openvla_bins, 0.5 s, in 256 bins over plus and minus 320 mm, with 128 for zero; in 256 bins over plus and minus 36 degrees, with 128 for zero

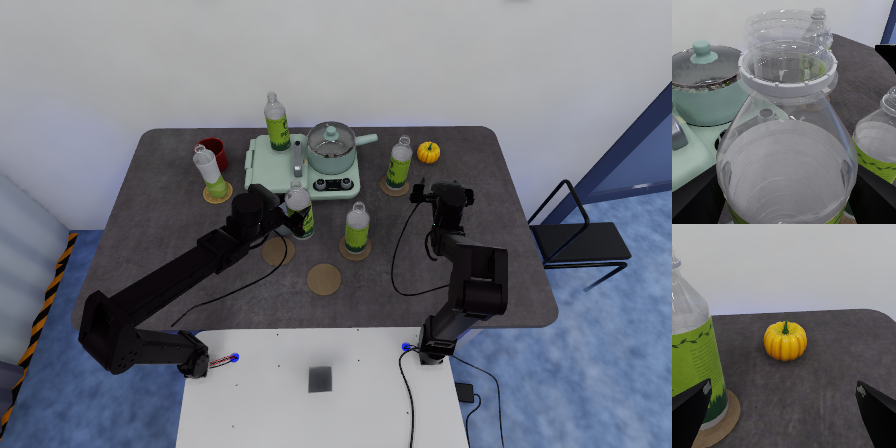R 301 -121 1036, 12 -70 71, 99 10 -6, 87. L -97 -54 903, 60 -43 67, 77 53 -35, 64. Camera 977, 0 -53 -85

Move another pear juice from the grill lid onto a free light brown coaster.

128 128 128 128 128 128 255 149 172 132 131 148 159 170
